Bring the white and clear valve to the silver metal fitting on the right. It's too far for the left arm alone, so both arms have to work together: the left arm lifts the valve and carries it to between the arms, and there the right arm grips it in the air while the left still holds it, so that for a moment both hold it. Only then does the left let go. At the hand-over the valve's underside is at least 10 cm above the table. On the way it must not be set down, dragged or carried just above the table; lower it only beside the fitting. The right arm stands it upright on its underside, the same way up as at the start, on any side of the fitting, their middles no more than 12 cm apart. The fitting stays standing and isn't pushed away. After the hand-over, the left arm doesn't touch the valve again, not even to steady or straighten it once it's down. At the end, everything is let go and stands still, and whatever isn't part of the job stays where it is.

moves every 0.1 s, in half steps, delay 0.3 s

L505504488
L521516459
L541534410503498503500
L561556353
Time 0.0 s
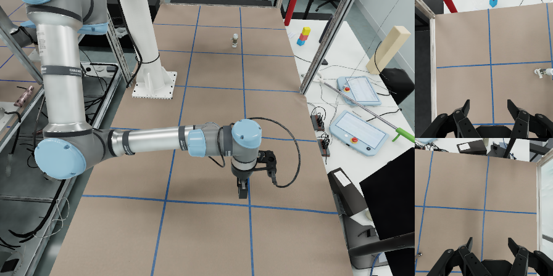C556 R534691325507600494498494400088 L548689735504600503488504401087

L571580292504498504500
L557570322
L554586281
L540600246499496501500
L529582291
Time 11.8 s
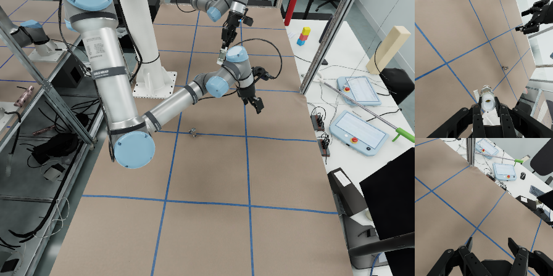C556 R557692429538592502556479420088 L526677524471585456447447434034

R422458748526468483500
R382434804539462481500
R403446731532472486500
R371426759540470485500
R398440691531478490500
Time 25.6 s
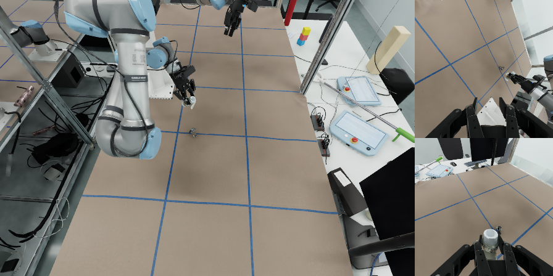C556 R483709447542582461439493421042 L529662529470585456447447434055

R539582484442524433490
R535558500448514439490
R529536510457506447490
R520522513469502460490
R513510512480500474490
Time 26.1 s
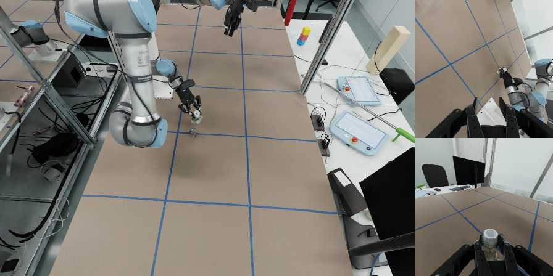C556 R490728440550549429421493439042 L529662529470585456447447434055

R508506510489500485490
R505502507494500492490
R502500504
hold
hold
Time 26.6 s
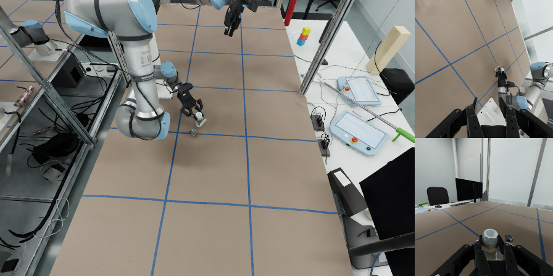C556 R493732441557527422419499441042 L529662529470585456447447434055

hold
hold
R501504501
R501508501
R501510501
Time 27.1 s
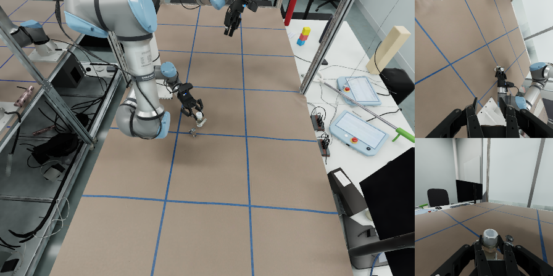C556 R493732442557525422419500441042 L529662529470585456447447434055

R501514501
R500510500
R500508500
R500504500500498500524
R500502500500498500524
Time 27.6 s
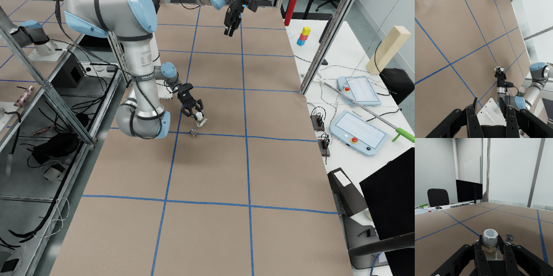C556 R493733442557525422419500441042 L529662529470585456447447434055

R500502500500498500524
R500502500500500500524
R497490503500500500521
R495480506
R491468510
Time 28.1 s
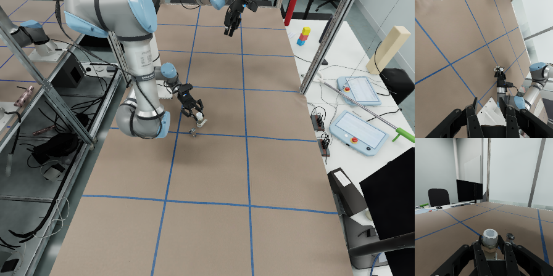C556 R493734442557525422420500441053 L529662529470585456447447434055

R489460515
R487456518
R487456518
R487454518501500499522
R487454518500500500522
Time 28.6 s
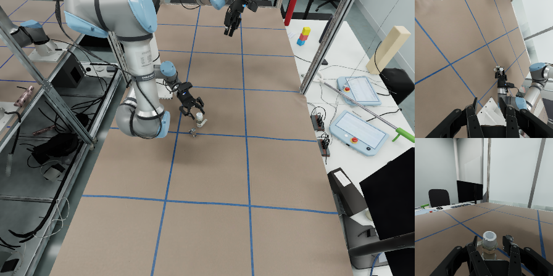C556 R492731443558525422420500440066 L529662529470585456447447434055

R487454518500500500522
R487454518500500500522
R487454518500500500509
R487454518
R489464515
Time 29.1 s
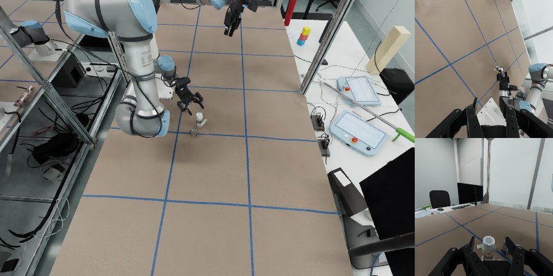C556 R490724445558525422420500440084 L529662529470585456447447434055

R493474510
R496484507
R499492504
R499496501
R499498501
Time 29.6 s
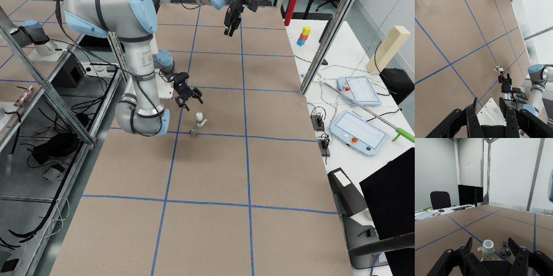C556 R488718447558525422420500440088 L529662529470585456447447434055

hold
hold
hold
hold
hold
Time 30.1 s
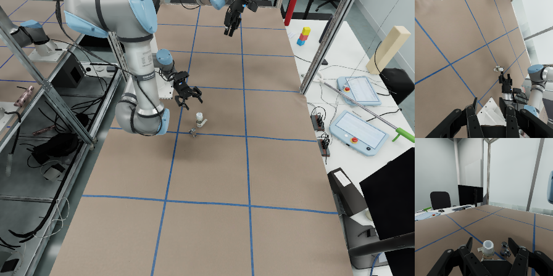C556 R488718448558525422420500440088 L529662529470585456447447434055

hold
hold
hold
hold
hold
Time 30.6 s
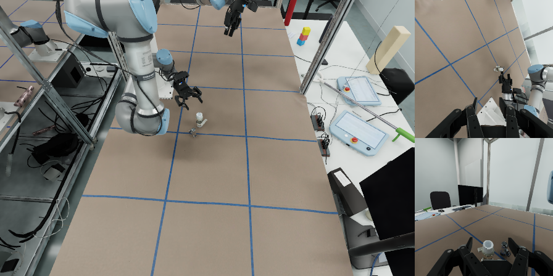C556 R488718448558525422420500440088 L529662529470585456447447434055

hold
hold
hold
hold
hold
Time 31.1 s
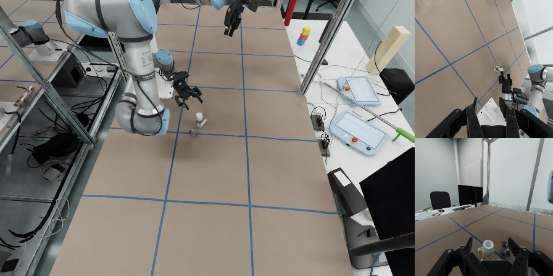C556 R488718448558525422420500440088 L529662529470585456447447434055

done
